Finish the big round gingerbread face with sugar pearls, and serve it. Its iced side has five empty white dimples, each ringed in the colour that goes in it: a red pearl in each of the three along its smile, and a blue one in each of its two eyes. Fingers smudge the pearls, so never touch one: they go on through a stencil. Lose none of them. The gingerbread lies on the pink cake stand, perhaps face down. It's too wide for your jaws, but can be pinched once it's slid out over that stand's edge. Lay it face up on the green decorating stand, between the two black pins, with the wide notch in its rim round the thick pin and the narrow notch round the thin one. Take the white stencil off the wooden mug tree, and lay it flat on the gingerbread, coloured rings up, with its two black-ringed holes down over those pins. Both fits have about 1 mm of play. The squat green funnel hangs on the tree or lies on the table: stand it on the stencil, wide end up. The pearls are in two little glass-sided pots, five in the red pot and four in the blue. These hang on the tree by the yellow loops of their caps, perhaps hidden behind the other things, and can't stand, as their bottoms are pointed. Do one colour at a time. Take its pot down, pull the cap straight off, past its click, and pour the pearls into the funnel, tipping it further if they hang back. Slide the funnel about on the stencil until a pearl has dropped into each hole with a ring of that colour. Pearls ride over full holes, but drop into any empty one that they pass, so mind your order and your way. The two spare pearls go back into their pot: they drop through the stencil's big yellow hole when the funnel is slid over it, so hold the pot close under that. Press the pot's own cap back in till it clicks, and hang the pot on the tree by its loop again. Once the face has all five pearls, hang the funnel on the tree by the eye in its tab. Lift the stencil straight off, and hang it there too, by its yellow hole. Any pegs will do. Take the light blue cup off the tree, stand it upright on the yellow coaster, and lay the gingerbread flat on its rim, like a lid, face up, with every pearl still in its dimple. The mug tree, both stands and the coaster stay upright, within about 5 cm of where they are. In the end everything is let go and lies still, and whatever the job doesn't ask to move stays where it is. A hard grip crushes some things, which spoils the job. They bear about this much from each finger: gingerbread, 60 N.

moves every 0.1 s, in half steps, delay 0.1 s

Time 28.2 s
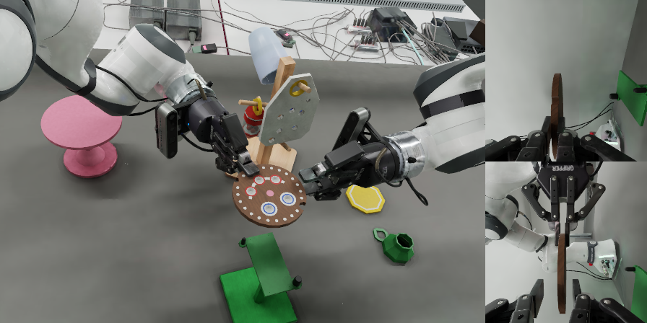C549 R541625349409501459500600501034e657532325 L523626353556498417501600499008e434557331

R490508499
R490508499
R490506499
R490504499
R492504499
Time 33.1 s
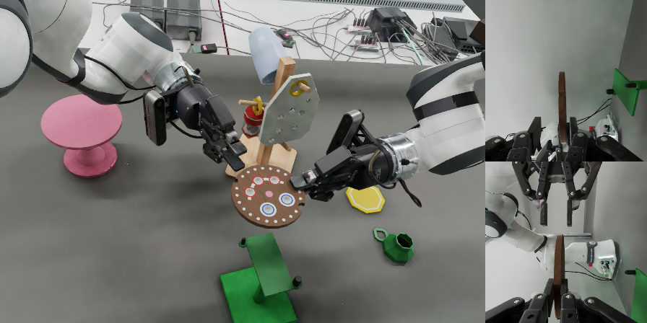C549 R539626348409501459500600501008e656532326 L516625361557499418502600500034e431559334

R505510491500506500492 L469512554496504503500
R509524479500510500492 L481512534496504503500
R515546460500518500492 L489510521495506505500
R521562444504522501492 L492506513497506506500
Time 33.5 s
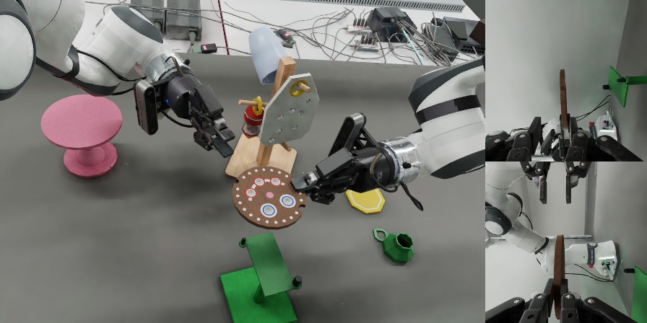C549 R539627347408500462500600499008e656532325 L512626368558498419503600500034e429563337

R521566444506520501492 L492504511497506506500
R524568441506522499492 L492504511497506506500
R521560446506524499492 L495506509497504504500
R519556450506522501492 L497506508
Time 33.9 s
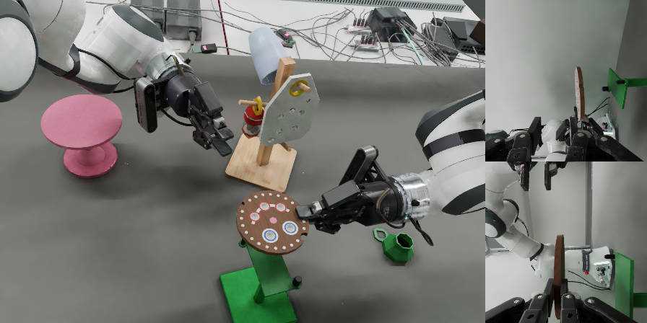C549 R543636339404499473500600498008e655532324 L512626368557499418501600499034e429564338

R511540461506514501492 L499504504
R506536471506512501492
R501536480506510503492
R498536482506508503492 L500496498
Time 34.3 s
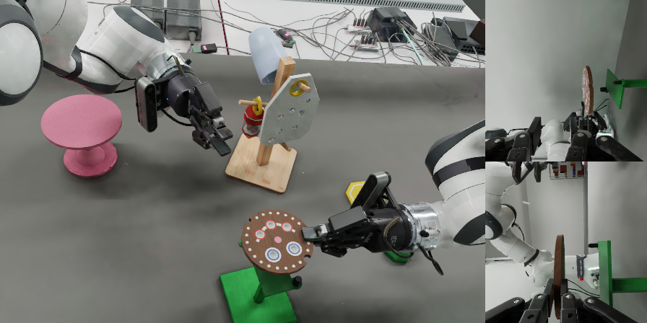C549 R546642334402500481501600498008e654532323 L511627369556498417501600498034e430566339

R496538481506506503492 L500496498
R492538487
R489538491
R487538492
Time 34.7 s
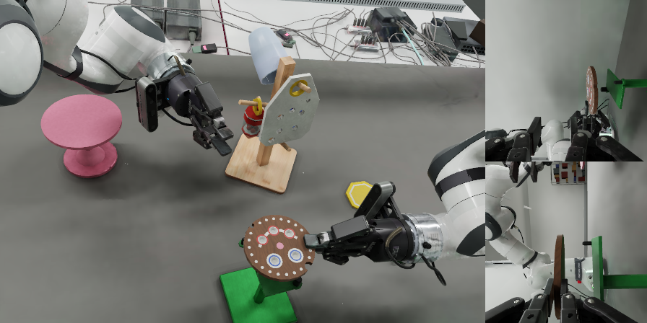C549 R547645332401500485500600499008e652533324 L512627369556498417501600499034e430566339

R487538494
R484538496
R484534500
R484528502
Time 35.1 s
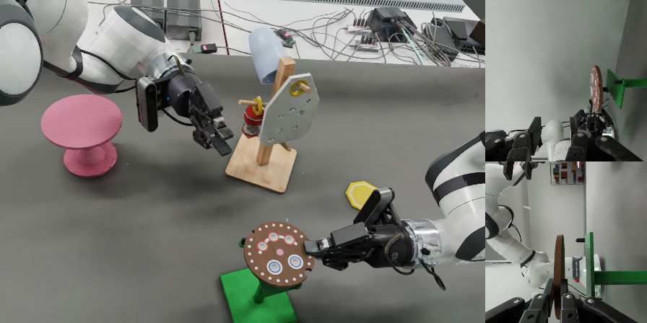C549 R548647331401500485500600499008e650534326 L512627369556498417501600499034e430566339

R483522504
R483520506
R483518506
R483518506
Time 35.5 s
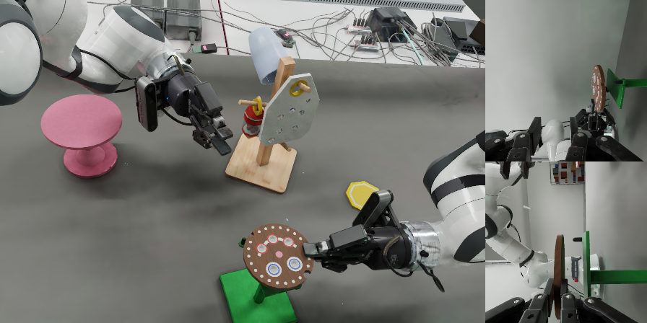C549 R548649331401500485500600499008e649535328 L511627369556498417501600498034e429566339

R485518504
R490516503
R494512499
R498504498
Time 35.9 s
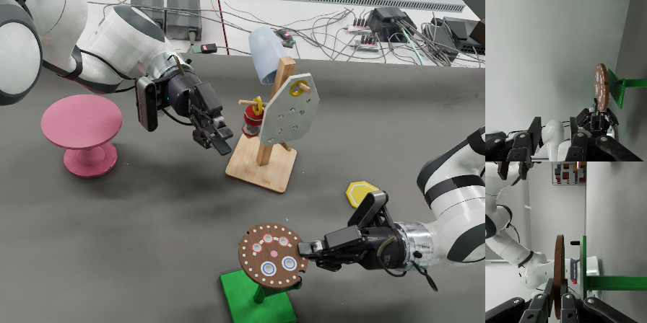C549 R546650332401499486499600501008e647537330 L511627369556498417501600499034e429566339

hold
R502494498
R502492498
R502492498
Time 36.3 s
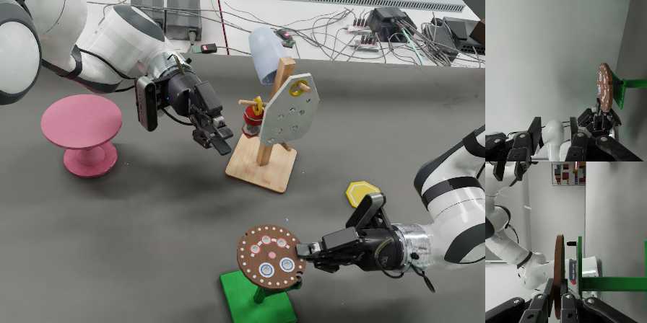C549 R545652332401499486499600501008e646538332 L511627369556498417501600499034e429566339

R502492498
R502492498
R502492498
R502492500
R502494500
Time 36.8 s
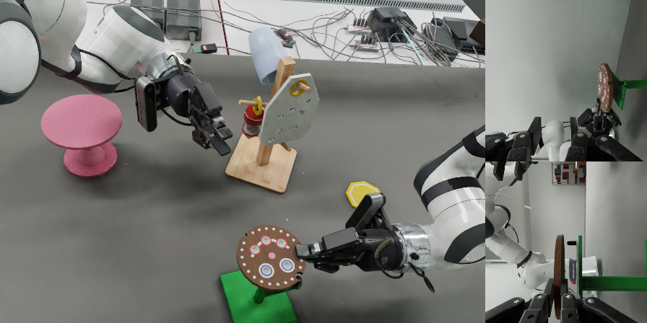C549 R545652331401499486499600501008e646538331 L511627369556498417501600498034e429566339

R504496499
R504498499
R504500497
R506502497
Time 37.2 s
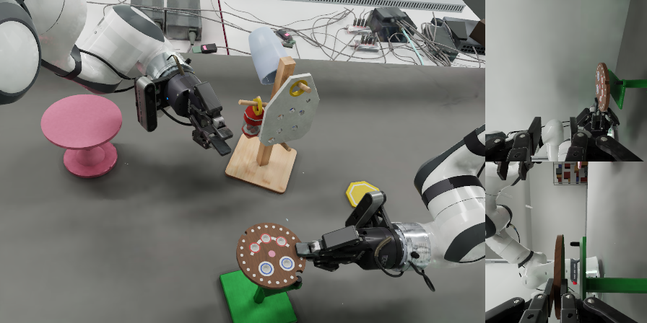C549 R545651332401499486498600502008e646537331 L511627369556498417501600499034e429566339

R504502499
R504502499
hold
hold
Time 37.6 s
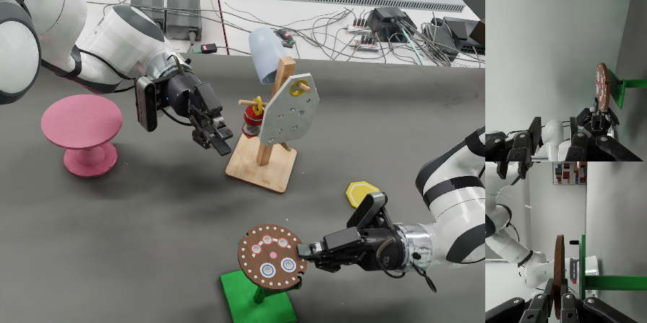C549 R546651331401499485499600502008e646537331 L511627369556498417501600499034e429566339

hold
hold
R498502502
hold
R498504502
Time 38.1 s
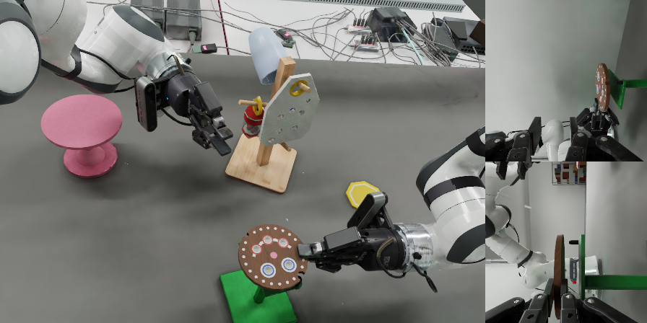C549 R546651331401499486499600501008e647537330 L511627369556498417501600499034e429566339

R498504502
R498504502
R498506502
R498506502
R498508502
R498508502
R496508499
R496510499
R496510499
R496512499
R496512499
R496512499
R496512501
R496510501
R494510501
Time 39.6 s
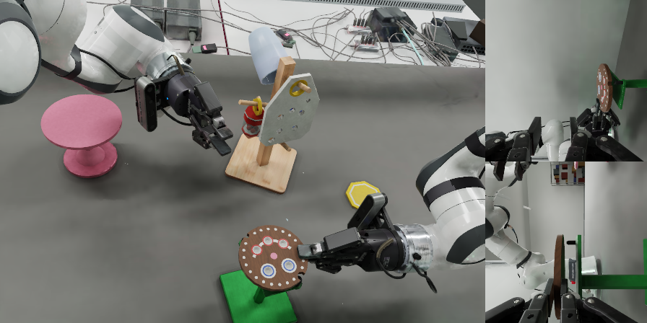C549 R546652331401500486500600500008e646537331 L511627369556498417501600499034e429566339

R496508499
R498506498
R500504498
hold
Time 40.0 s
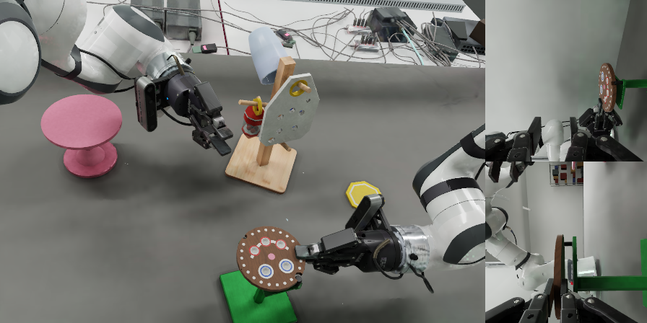C549 R545653332401500486500600499008e645538332 L511627369556498417501600499034e429566339

R500502498
hold
R500502498
R500504498
R500504498
R500506498
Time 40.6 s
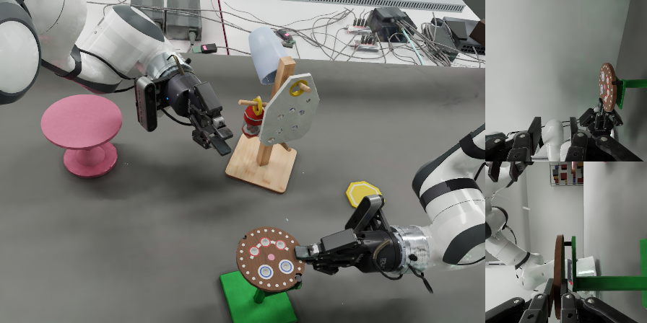C549 R545654332401500486500600500008e645539333 L511627369556498417501600499034e429566339

R500506498
R500506500
R500504500
R500502500
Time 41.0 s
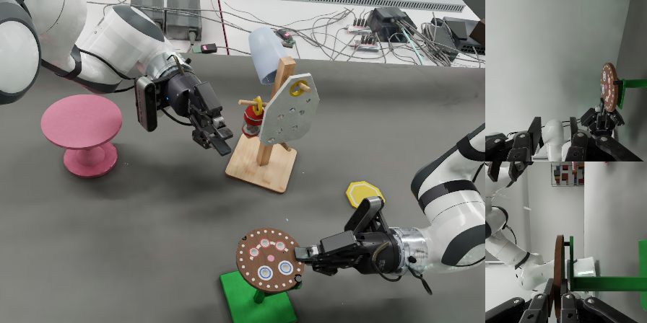C549 R545655332401500486499600501008e644540334 L511627369556498417501600499034e429566339

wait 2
R500496498
R500496498
R500496498
R500496498
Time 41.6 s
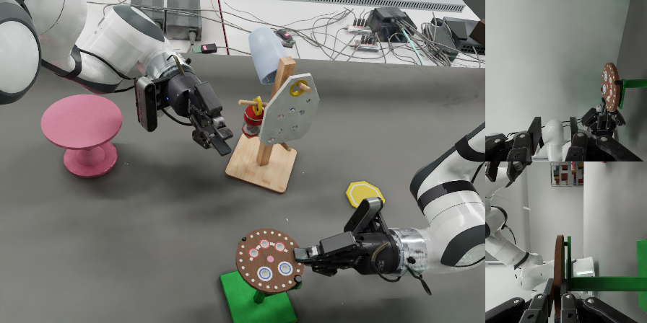C549 R545655332401500486500600501008e643540334 L511627369556498417501600499034e429566339

R500496498
R500496498
R500496498
hold
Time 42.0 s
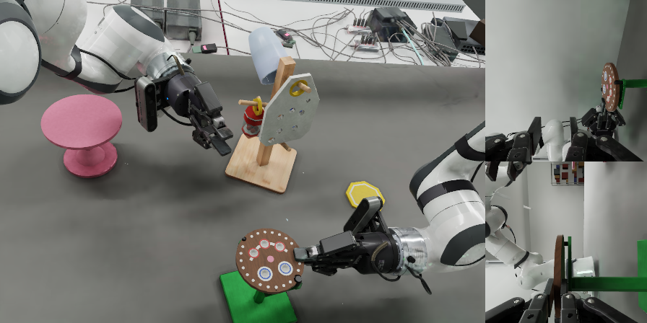C549 R545655332401499486499600501008e643540335 L511627369556498417501600499034e429565338

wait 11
R502500500 L484502502508498503500
R502504500 L469506504514496504500
R502508500 L440510512525496507500
R502510500 L413514515535496511500
R502512500 L398514523538498515500
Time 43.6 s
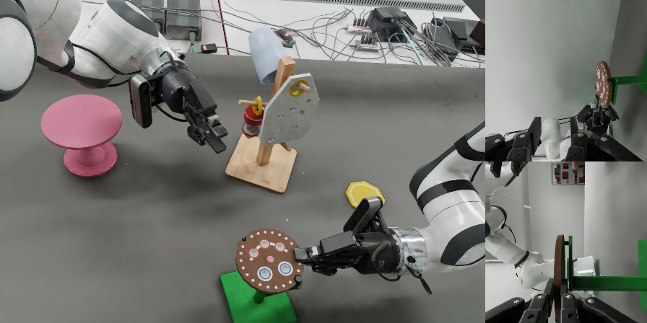C549 R545655331401499485499600501008e643540335 L508628371558505419500600506034e428563337

R502512500 L392510526536500517500
R502512500 L408506524530504518500
R502512500 L425506518524506517500
R502512500498500500526 L457508508515506512500
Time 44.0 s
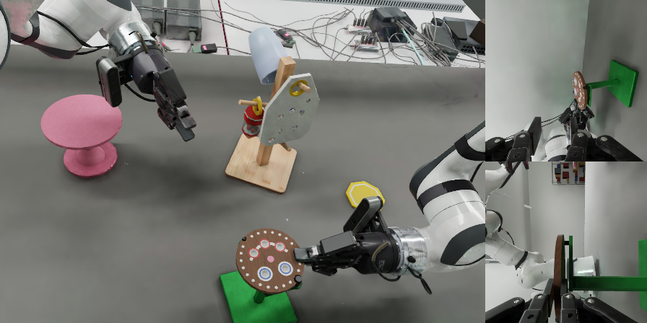C549 R545655331401499485499600501008e643540335 L495629376558522422493597523034e425556333

R502512500498500500526 L476510501507504507500
R500512500498500498526 L486512496501504504500
R499512504498502498516 L489514494
R499508506 L489514494
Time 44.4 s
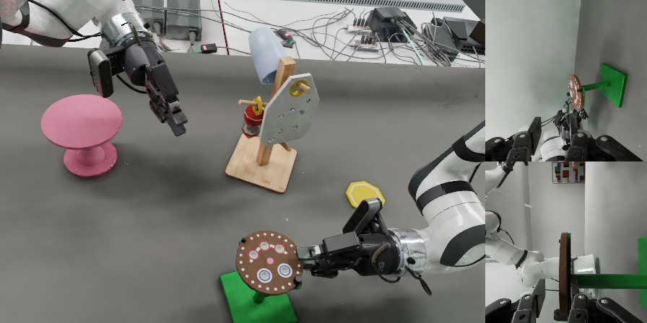C549 R545656331401499485499600500032e643541335 L491628378556529423490595528034e425554331

R501504506 L489514494
R501502506 L492510497
R501500506 L496506499
R501500504
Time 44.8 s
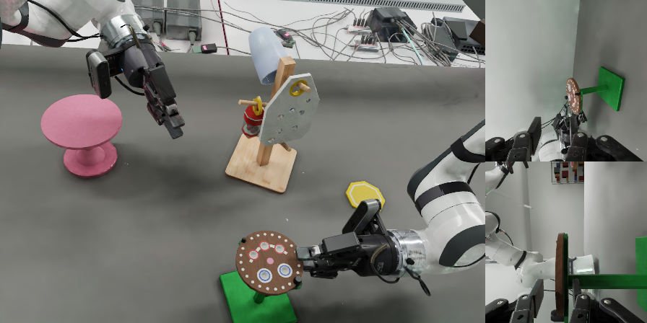C549 R545656331401499485499600500034e642541336 L489630377555530422489595529034e424554331

hold
hold
hold
hold
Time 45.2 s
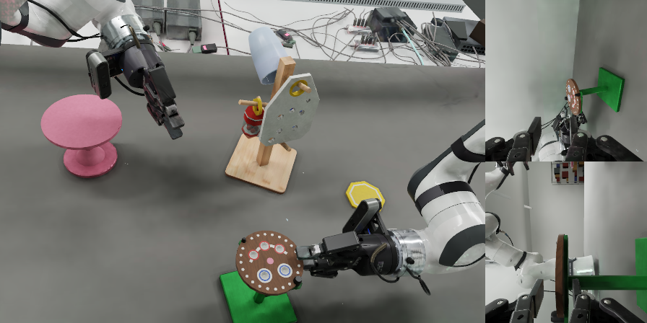C549 R545656331401499485499600500034e642541336 L489630377554530422489595529034e424554331

hold
hold
hold
R516500504
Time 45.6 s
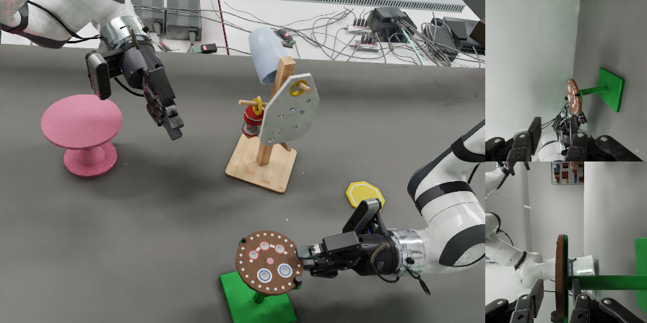C549 R545656331401499485499600500034e642541336 L489630377555530422489595528034e424555332

R529498506
R549498508
R566496507
R583482511504494501500
R597468515508490499500
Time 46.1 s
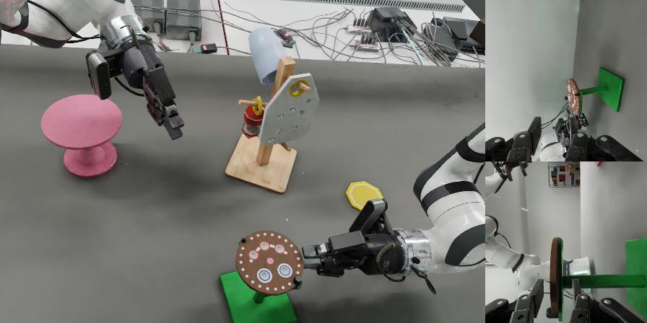C549 R551659333401501487501600500034e644541337 L489630377555530422489595529034e424555332

R558430534521476491500
R516396546533464482500
R475370553540454473500
R450352558544450469500
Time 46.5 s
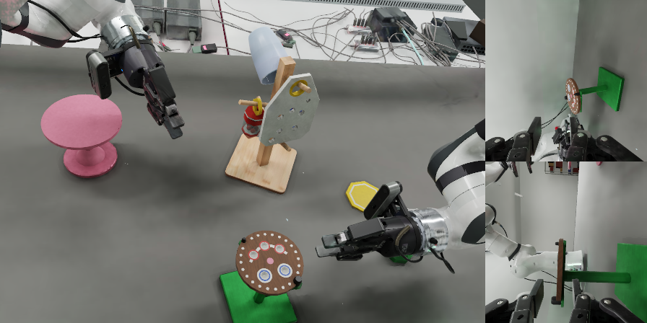C549 R559657338402506479504600508034e651537335 L489630377555530422489595529034e424555332

R444352559547450468500
R444366555547450468500
R453388552545450466500
R456404557545452466500
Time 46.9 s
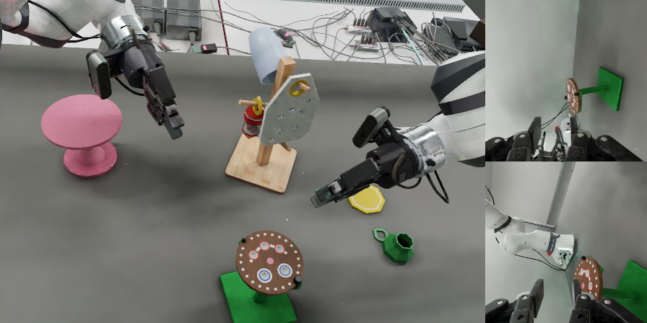C549 R552635349413528459513593535034e663528316 L489630377555530422489595529034e424555332

R463416564545452466500
R467420566545454466500
R473422569543454465500
R477426570541452467500
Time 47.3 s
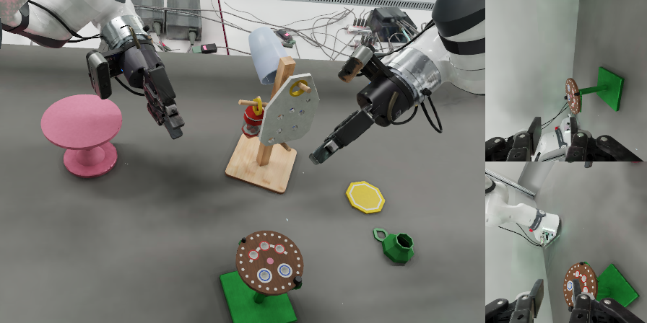C549 R548618360434556450515575565034e664528314 L489630377555530422489595529034e424555332

R481436572541452467500
R480444578541452465500
R477456580541452463500
R471462583541452463500
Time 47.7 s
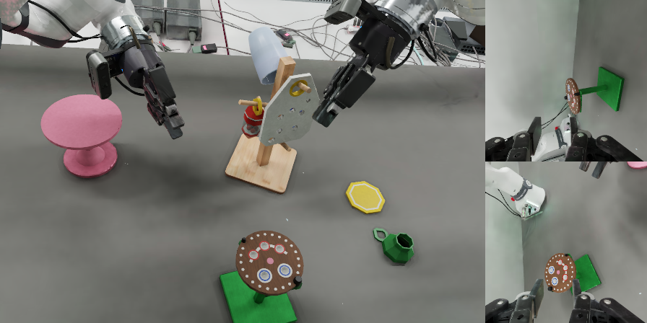C549 R547607369453575453507556582034e661529318 L489630377555530422489595529034e424555332

R465476584541454461500
R462486588541456461500
R456500591541456461500
R454510593541458461500
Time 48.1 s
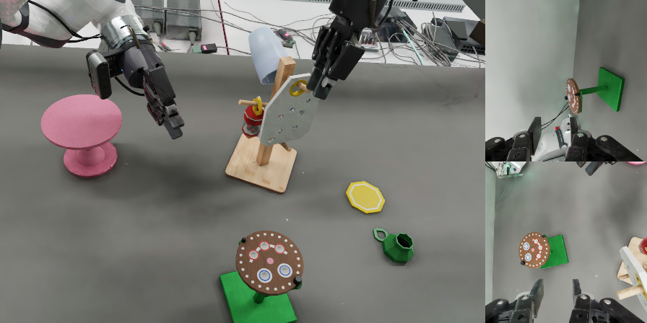C549 R545601381481592466489532594034e650535329 L489630377555530422489595529034e424555332

R449518594543456461500
R449522594545454462500
R455528585539460467500
R460532575534466472500
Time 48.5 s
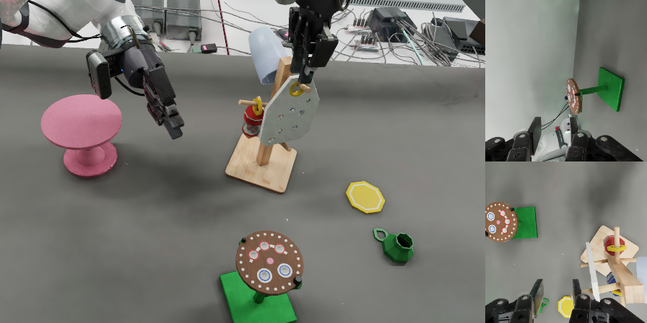C549 R540603393504599487471514595034e636546337 L489630377555530422489595529034e424555332

R479540556523478481500
R495544538514488486500
R505528523509496491500
R508512519507498493500
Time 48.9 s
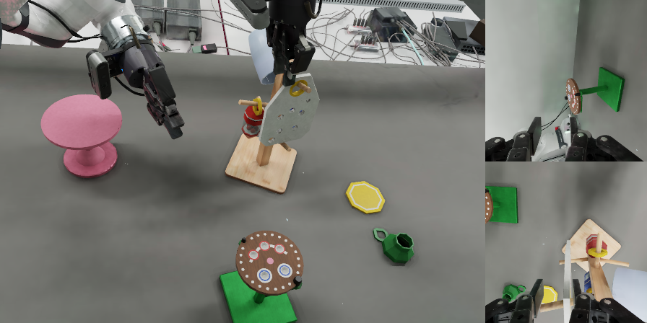C549 R535610399513599497461508592034e626554339 L489630377555530422489595528034e424555332

R508502515507498495500
R508500513507498495500
R506500513507498495500
R506500513507498495500
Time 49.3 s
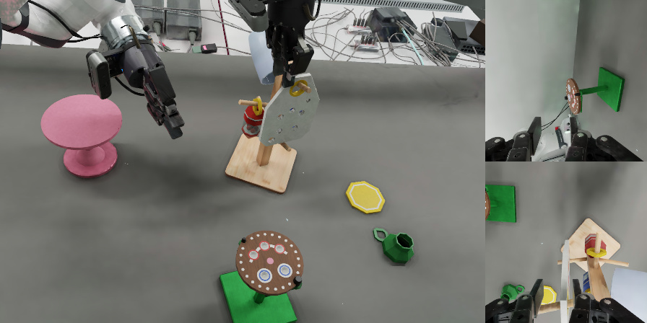C549 R535611400513599498461507592034e626555340 L489630377555530422489595528034e424555332

R505500509507498495500
R501500504
hold
hold
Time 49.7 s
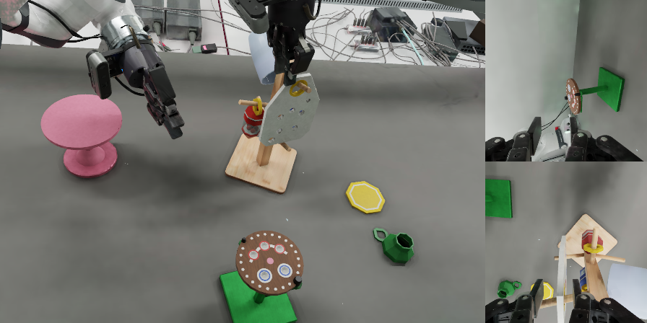C549 R536611402515599500461506592034e626555339 L489630377555530422489595528034e424555332

hold
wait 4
R502512500
R504526501498500502500
R506536501
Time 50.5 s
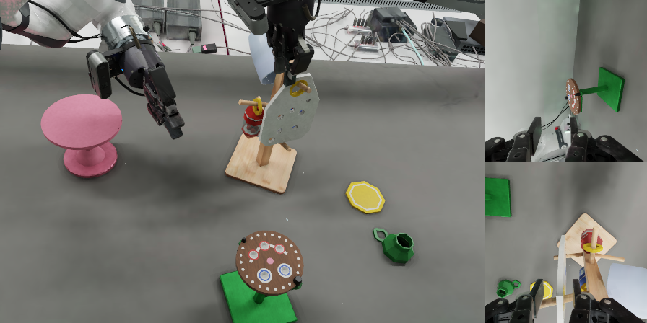C549 R536611402516599501460505592034e625555339 L489630377555530422489595528034e424555332

R508544501
R508544499
R510538497
R513530496
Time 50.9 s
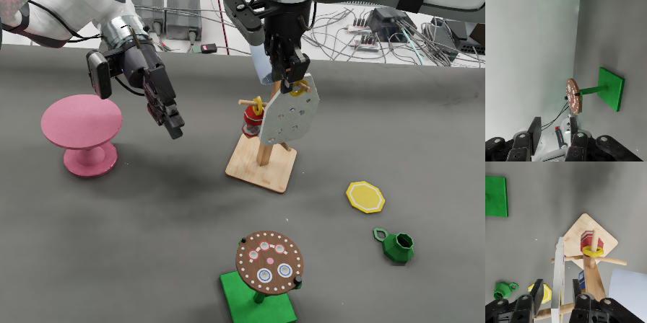C549 R536617402516599501460506592034e625555339 L489630377555530422489595528034e424555332

R513524494
R513514494
R513506492
R513500492
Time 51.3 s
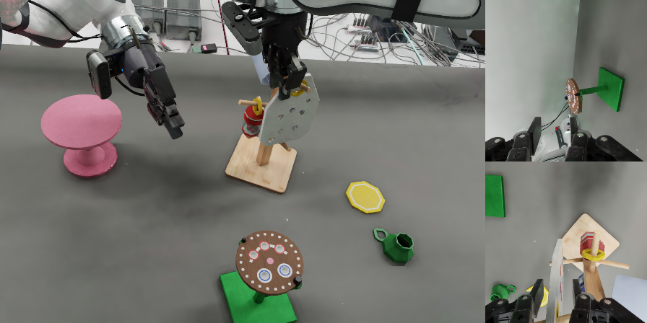C549 R536621403516599501460506592034e626555340 L489630377555530422489595528034e424555332

R513496492
R513496492
R513496492
R515500490498500502466
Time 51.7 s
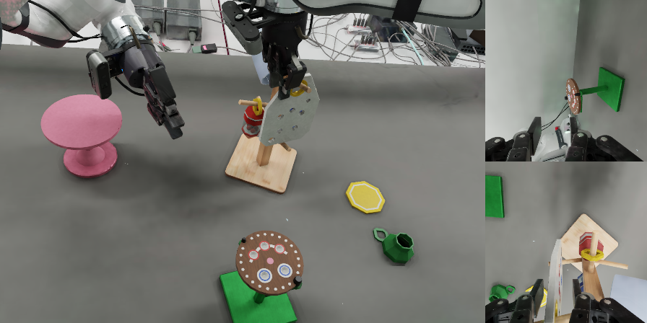C549 R536620403515599502460505592034e626554339 L489630377555530422489595528034e424555332

R514508486496500501466
R510516483494500499466
R504520484494500499481
R499518490494500499491
